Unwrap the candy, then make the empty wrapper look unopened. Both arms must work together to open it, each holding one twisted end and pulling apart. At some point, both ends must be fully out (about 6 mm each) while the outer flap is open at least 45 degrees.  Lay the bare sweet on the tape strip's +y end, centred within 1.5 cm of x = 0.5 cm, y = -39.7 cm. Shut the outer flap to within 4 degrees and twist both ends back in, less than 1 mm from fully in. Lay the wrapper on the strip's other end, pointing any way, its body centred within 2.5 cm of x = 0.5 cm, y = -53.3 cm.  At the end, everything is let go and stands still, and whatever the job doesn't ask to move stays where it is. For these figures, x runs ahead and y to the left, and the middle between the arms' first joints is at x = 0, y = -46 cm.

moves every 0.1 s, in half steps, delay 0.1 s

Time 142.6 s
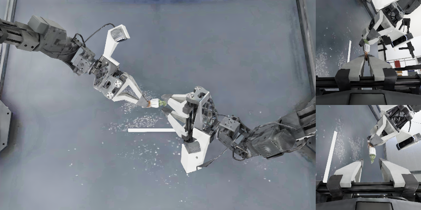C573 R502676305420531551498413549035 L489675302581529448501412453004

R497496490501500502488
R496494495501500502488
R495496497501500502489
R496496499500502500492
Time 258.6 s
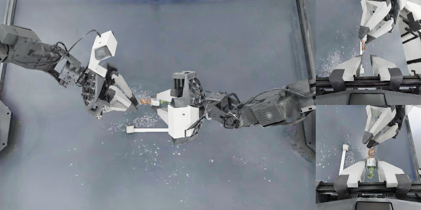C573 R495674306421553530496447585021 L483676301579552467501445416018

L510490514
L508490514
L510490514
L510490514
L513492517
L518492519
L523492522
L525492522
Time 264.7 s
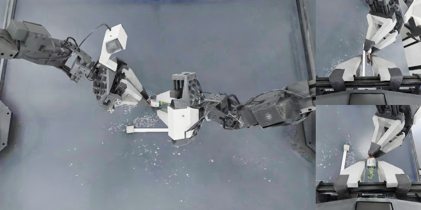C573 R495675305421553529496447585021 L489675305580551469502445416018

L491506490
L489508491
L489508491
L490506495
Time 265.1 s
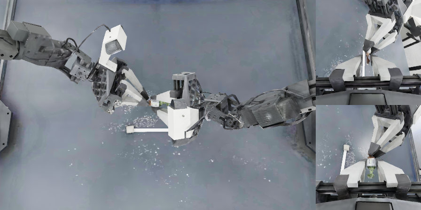C573 R495675305421553529496447585021 L489675304581550469502446416018

L490506495
L492504494
L490506495
L492504494
L490506495
L492504494
L492504494
L492504494
L492504494
L490506495
L494502495
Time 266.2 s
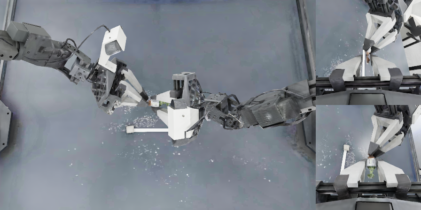C573 R495675305421553529496447585021 L489675304581550469502445416018

L495500497
L496500499
hold
hold
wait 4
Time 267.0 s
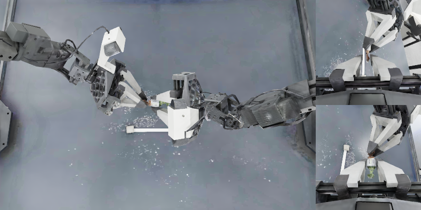C573 R495675305421553529496447585021 L488675304580551469502445416018

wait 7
L501500498500500500482
L500500500500500500482
L501502502500500500493
L501502502500500500496
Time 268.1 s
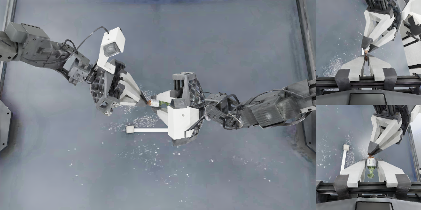C573 R495675305421553529496447585021 L488675303580550468501446416005

L501500502500498500495
L500502500500500500495
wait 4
R500500500496500499500 L501502502502498501495
R500498500490500501500
R500500500481500500500 L500502500507498502495
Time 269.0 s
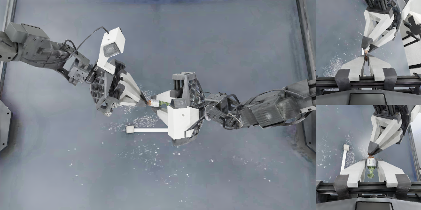C573 R495675305421554528496449586021 L488675303580551469501447415005

R501498502475500499500 L501498502510498499495
R501496502471500501500 L501498504513498500495
R501494502469500501500 L501498504515498500496
R499494502465500500500 L502496506516498499496
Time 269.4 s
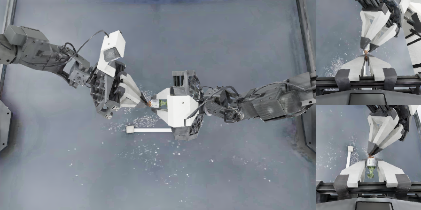C573 R495676305421558520497463593021 L488676303580553471501452412005

R501494502462498499500 L501496504516498499496
R501494504468496499500 L500496508516496499496
R502494506479496500500 L500496506511496501496
R500494506484496501500 L502496506511496501496
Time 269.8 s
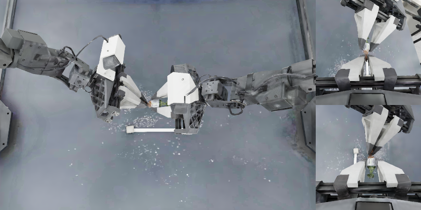C573 R495676304421561508499486599021 L488676303580555477500461408004

R499496504487496500500 L499498504506496500496
R501498504479496498500 L500498506511498501496
R499496504468496499500 L499498504515498500496
R499498504460496500500 L499500504519498500496
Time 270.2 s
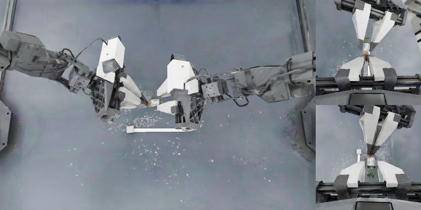C573 R496676304421562499500501600021 L488676303580557480500467406004

R499498504458494500500 L500502506519496500496
R499500504461492501500 L499502504517496501496
R499502502461494501500 L499502504515496502496
R498500501461496501500 L499504502516496504496
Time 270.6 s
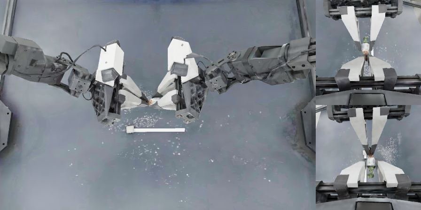C573 R496675305421559483499528596021 L488675304581558488500479402004

R498500499461498501500 L499502502517498501496
R496500501465498500500 L498502501515498502496
R496500501465498500500 L497504503513498502496
R496500501469500501500 L499504502511496503496
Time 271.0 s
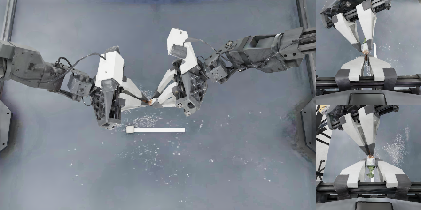C573 R496676305422553467499552586021 L489676304581559494499491400004

R496500501471500502500 L499502504511496501496
R496500501475500501500 L499502502507496502496
R498500501480500502500 L497502505504496501496
R496498501488500502500 L499500504
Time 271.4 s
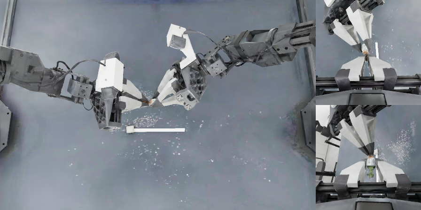C573 R496676304421547460499563578021 L489676304580559498500497400004

R498498501494502502500 L499500504
L499500504
R497498503 L499500504
L499500504
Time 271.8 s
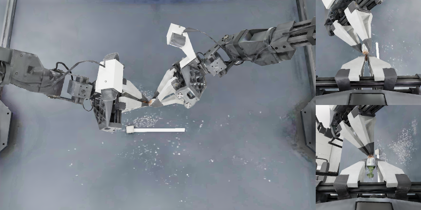C573 R496676304421546459499566575021 L489676304581559499500498400004

L499502504
L497502505
L499500504
L499502504
L499502504
L499502504
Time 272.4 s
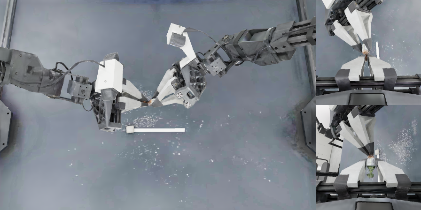C573 R496676305421546459499566575021 L488676304580559499500498400004

hold
L501500504
R500500500500500500518
R500500500500500500518
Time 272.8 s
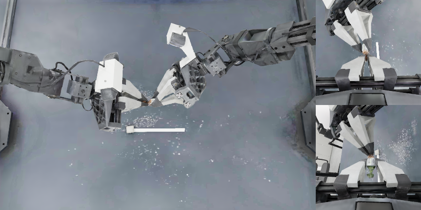C573 R496676305421545459499566575023 L488676304580559499500498400004

R501500498500498500513
hold
hold
R502504499
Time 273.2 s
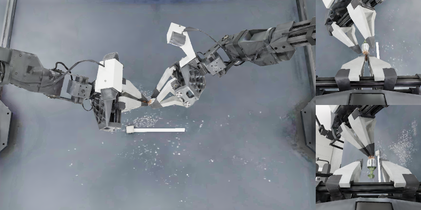C573 R495675305420544459499567574038 L488676304580559499501498400004

R502504499
hold
R502504499
R504502499508498500500
R504502499515500500500
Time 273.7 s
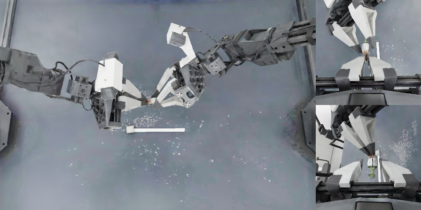C573 R495675305421545459499566575038 L488676304580560500501498400004

R506500500521500500500
R509498495525500501500
R513498496531500499500
R516498497533500498500
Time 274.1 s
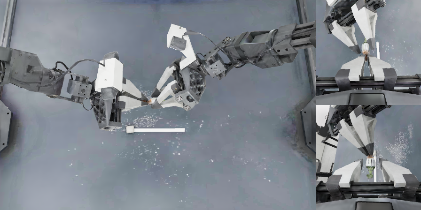C573 R496676305420550466499554584038 L488676304580559500501498400004

R518498497537500499500
R518500497540500500500
R520500496540502500500
R520502496539502499500
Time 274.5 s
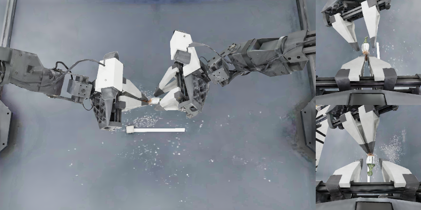C573 R497676305420556478497532595038 L488676304580559500501498400004

R520500496541504498500
R520502496541504498500
R520502496539504499500
R522504496535504498500
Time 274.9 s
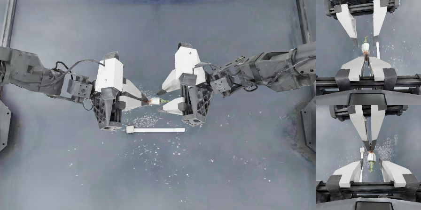C573 R499675305420559494496505600038 L488676304580559500501498400004

R522504497531506499500
R520504498529508498500
R518504497525508499500
R520504496520508498500
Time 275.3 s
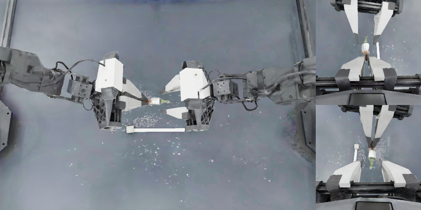C573 R501676305420559506495483599038 L488676304580560500501498400004

R516502497515508500500
R515502500513506500500
R512502498506504500500
R510502497
